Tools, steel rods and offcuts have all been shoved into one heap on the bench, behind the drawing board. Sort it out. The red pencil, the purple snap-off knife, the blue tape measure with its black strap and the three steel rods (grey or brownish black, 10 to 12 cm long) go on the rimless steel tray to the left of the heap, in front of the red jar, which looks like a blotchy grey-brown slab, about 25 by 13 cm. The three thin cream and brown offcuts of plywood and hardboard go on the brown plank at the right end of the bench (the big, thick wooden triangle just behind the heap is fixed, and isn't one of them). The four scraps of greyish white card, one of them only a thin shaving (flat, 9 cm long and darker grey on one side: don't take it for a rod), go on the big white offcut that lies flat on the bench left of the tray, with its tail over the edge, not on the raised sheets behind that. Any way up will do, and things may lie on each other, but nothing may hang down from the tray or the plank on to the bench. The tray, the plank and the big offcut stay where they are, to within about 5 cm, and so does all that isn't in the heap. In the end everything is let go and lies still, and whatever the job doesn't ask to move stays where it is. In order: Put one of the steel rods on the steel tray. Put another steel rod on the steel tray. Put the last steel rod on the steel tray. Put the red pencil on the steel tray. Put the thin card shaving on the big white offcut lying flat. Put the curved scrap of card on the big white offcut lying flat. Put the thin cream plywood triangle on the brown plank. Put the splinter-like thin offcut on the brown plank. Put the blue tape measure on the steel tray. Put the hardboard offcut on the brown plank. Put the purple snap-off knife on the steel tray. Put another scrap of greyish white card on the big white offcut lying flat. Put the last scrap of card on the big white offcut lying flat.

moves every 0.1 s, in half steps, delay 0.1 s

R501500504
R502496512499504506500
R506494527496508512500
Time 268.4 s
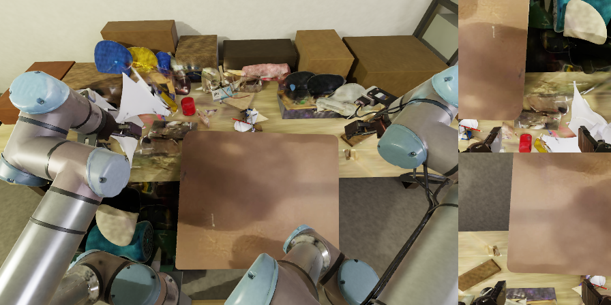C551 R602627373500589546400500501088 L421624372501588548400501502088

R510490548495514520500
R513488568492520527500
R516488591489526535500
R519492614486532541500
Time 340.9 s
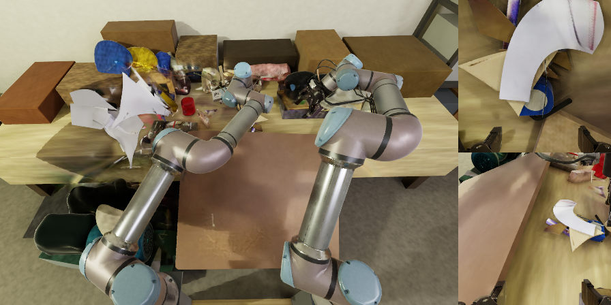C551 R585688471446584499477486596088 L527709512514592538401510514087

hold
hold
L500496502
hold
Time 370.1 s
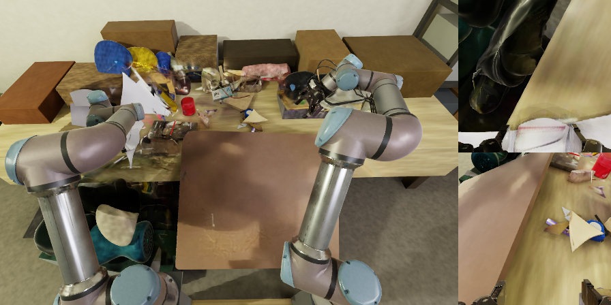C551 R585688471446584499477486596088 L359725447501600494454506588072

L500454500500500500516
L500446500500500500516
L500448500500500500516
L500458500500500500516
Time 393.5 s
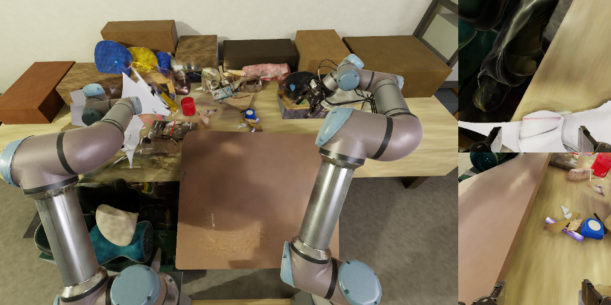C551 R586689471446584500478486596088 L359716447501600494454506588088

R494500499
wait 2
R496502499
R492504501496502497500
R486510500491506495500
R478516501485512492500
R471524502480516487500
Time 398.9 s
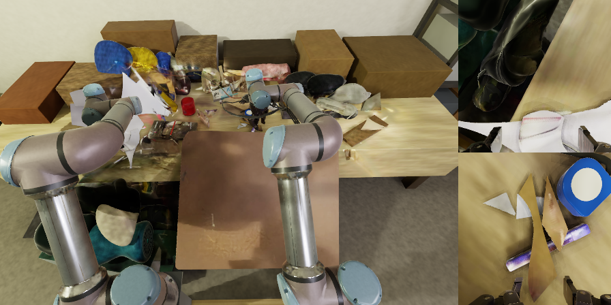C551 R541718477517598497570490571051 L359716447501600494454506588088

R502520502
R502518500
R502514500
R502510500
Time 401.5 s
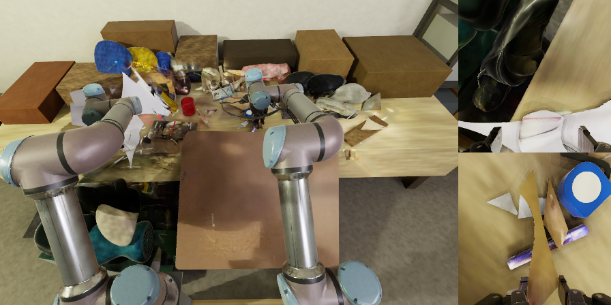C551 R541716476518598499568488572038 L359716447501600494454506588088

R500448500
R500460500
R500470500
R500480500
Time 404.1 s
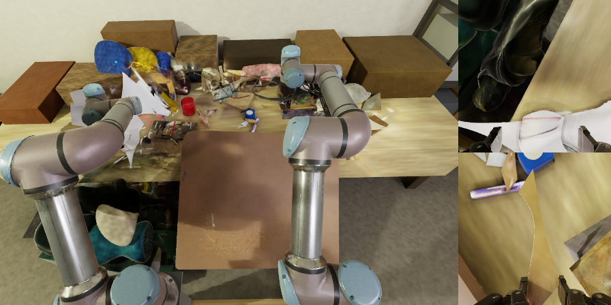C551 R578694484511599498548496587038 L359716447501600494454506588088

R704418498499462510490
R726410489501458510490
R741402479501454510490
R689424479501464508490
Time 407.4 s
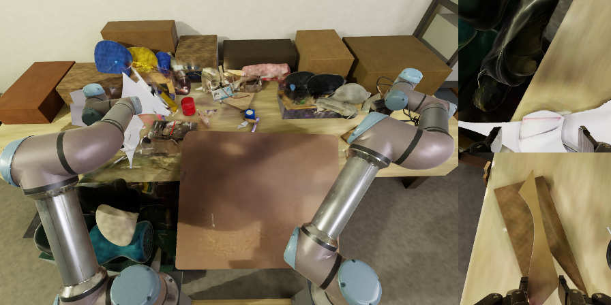C551 R687712469499600509478491597038 L359716447501600494454506588088

R502508498
R500508498
R500508498
R500506498
R500506498
R500506498
R500506498
R502506500
R502504500
R502504500
R500504500
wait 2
R500514500
R500526500
R500538500
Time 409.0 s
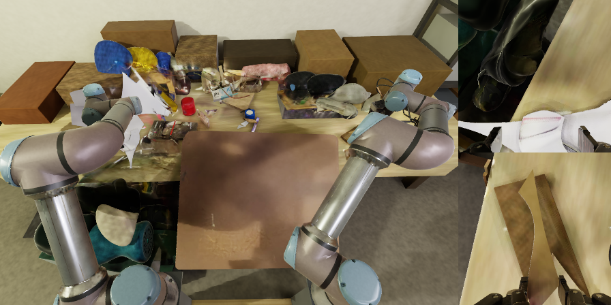C551 R687713469499600509478491597038 L359716447501600494454506588088

R500542498
R500540498
R500536498
R500528500
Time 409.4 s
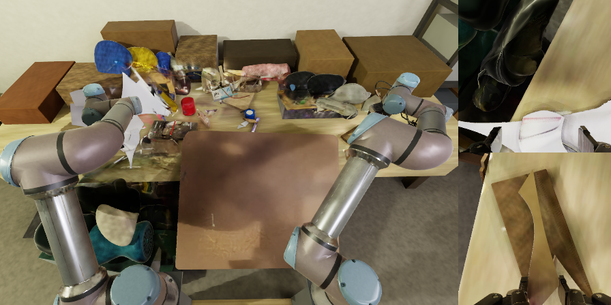C551 R687717469498600509478491597038 L359716447501600494454506588088

R500522500
R500516500500500502514
R500510500500500502511
R500506500500500500511
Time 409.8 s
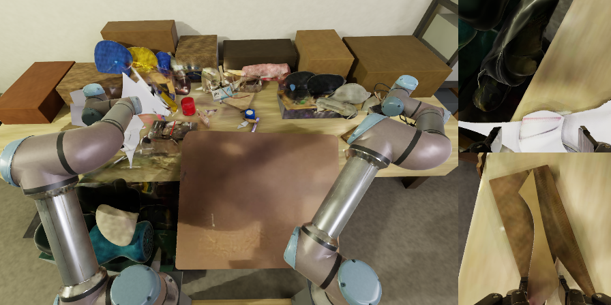C551 R687720469498600509478491597038 L359716447501600494454506588088

R500504500500500500511
R500502500500500500510
hold
hold
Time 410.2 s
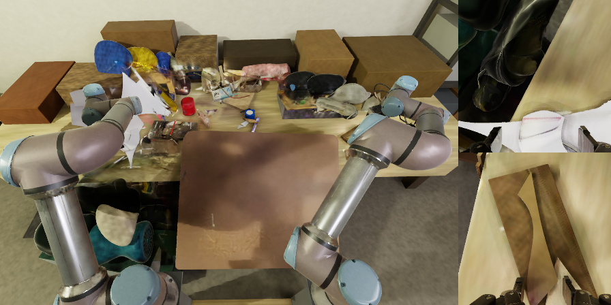C551 R687720469498600509478491597049 L359716447501600494454506588088

hold
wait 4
R499490496500500500539
R497476494500500500539
R495464491500500500539
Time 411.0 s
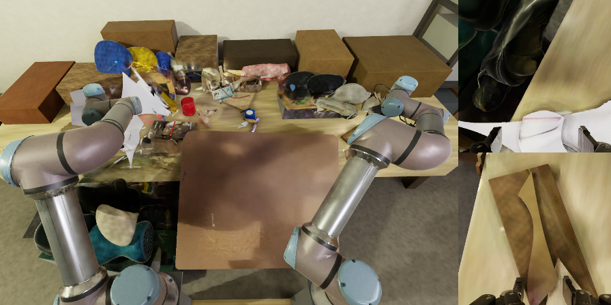C551 R687721469498600508478491597049 L359716447501600494454506588088

R495452489500500500539
R495446489500500500526
R496446487500500500511
R495450489
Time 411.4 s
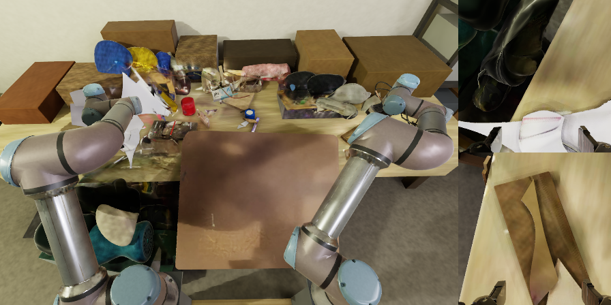C551 R686717467498600508478491597088 L359716447501600494454506588088

R494450487
R492450485
R490450483
R491450481
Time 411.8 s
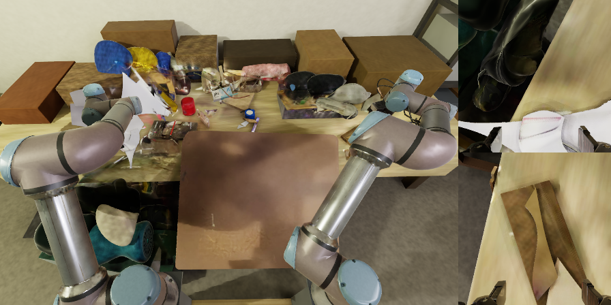C551 R686712466498600508478492597088 L359716447501600494454506588088

R489450478
R489450478
R491452481
R491450481
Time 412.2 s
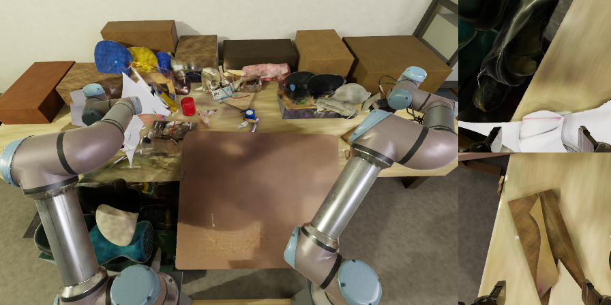C551 R685707464498600508478492597088 L359716447501600494454506588088

R491450481
R489450478
R489450478
R489450478
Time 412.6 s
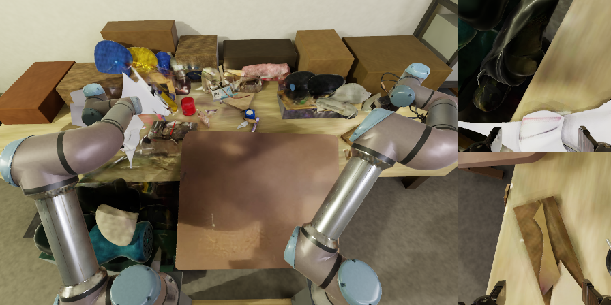C551 R683701461498600508478492597088 L359716447501600494454506588088

R489450478
R489452480
R492462485
R495472489
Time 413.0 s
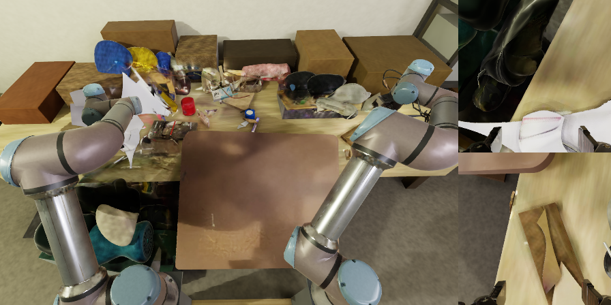C551 R682696459498600508478492597088 L359716447501600494454506588088

R497480494
R499486496
R500490498
R500496500
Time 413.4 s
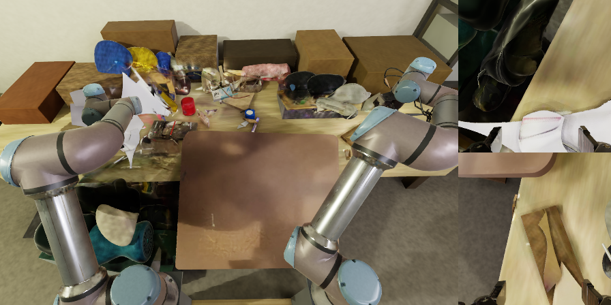C551 R681693458498600508478491597088 L359716447501600494454506588088

hold
hold
hold
R500504502
R500504502
R500504502
R500504502
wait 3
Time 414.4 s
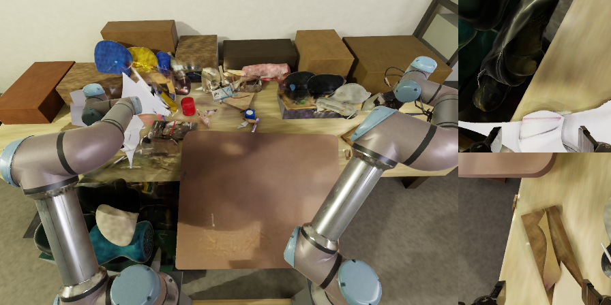C551 R681693458498600508478491597088 L359716447501600494454506588088

hold
hold
hold
R458500514501498506500
R348504548501494524500
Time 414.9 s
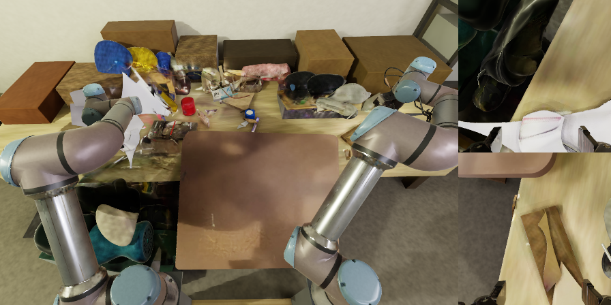C551 R681693458498600508478491597088 L359716447501600494454506588088

R198502580501490551500
R218500572500490546500
R275498554499494538500
R196486551495492550500
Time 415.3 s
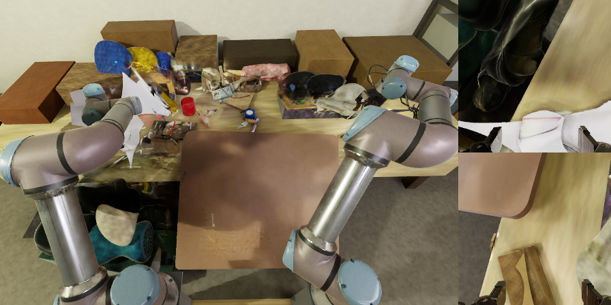C551 R656694465483598509476488596088 L359716447501600494454506588088

R263486536497494538500
R160472534490494555500
R233474522492494543500
R298478513493496533500
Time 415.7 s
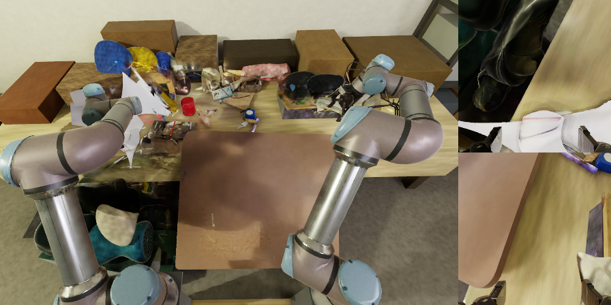C551 R624693471465594506476485596088 L359716447501600494454506588088

R271470503489496537500
R288470497489498535500
R329472497490498527500
R381478496493498519500
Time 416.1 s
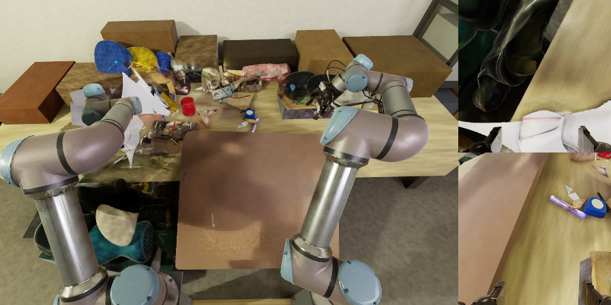C551 R597691472451587502477485596088 L359716447501600494454506588088

R434486497497500510500
R468490498
R486492498
R494494499
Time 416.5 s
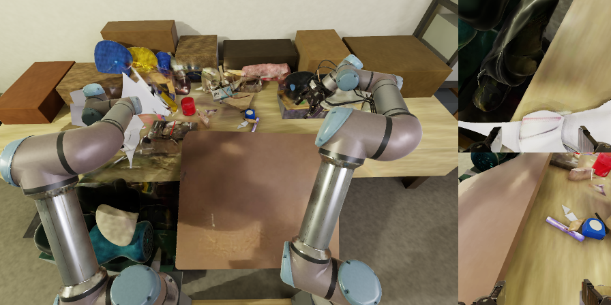C551 R586689471446584499477486596088 L359716447501600494454506588088

R498494500
R498494500
R500496500
R500496500
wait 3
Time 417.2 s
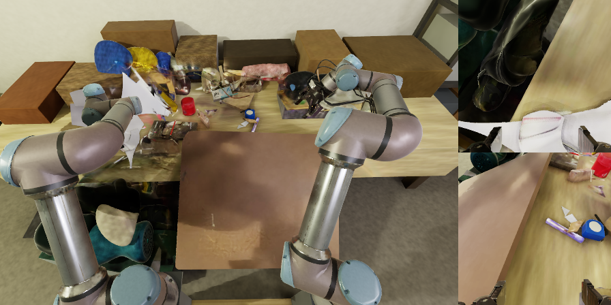C551 R585689471446584500478486596088 L359716447501600494454506588088

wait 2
L505496507
L523490523502494500500
L548480549504486503500
L584470580508478503500
L619460607511470506500
L652448630516464504500
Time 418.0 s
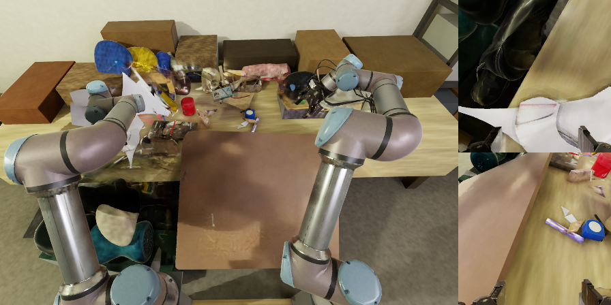C551 R585689471446584500478486596088 L364714452500600495449504586088

L682438642518458504500
L710432648520454503500
L668446614516464502500
L681444610516462500500
